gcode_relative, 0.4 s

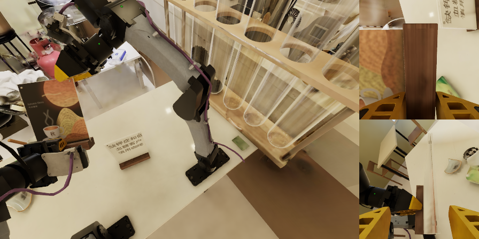R 309 50 420, -6 94 -33, 70 -20 -69, 53. L 205 151 293, 58 -44 -69, -64 27 -72, 23. Camera -123 4 705, 46 -33 -83, -58 -81 0

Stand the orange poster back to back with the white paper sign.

T1 G91 G1 X-1.0 Y7.7 Z-2.3 A0.1 B0.1 C0.0 S51.8
T2 G91 G1 X0.0 Y0.0 Z0.0 A0.0 B0.0 C0.0 S0.0
